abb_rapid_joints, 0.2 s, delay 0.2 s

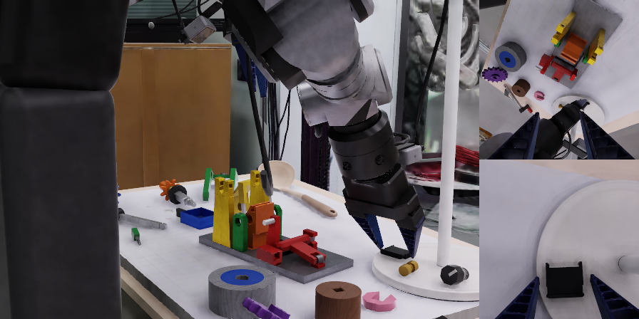R joints -37 -26 51 -74 -19 51 -49, 446 -117 27, 50 12 -86, 26 -97 2, 58. L joints -50 49 -39 -118 78 87 -108, 296 60 264, -9 -32 -94, 75 59 -28, 46. Camera -261 -909 385, 47 86 -21, 88 -48 0
T_ROB_R: MoveAbsJ [-37.4,-26.3,51.5,-73.9,-19.2,50.9,-49.1], vmax, fine, tool0;
T_ROB_R: g_MoveTo 57.6;
T_ROB_L: MoveAbsJ [-49.6,49.3,-39.3,-118.0,78.0,87.3,-107.7], vmax, fine, tool0;
T_ROB_L: g_MoveTo 45.8;

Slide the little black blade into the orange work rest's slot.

T_ROB_R: MoveAbsJ [-37.5,-26.1,51.5,-73.6,-19.2,50.8,-49.2], vmax, fine, tool0;
T_ROB_R: g_MoveTo 54.0;
T_ROB_L: g_MoveTo 46.7;
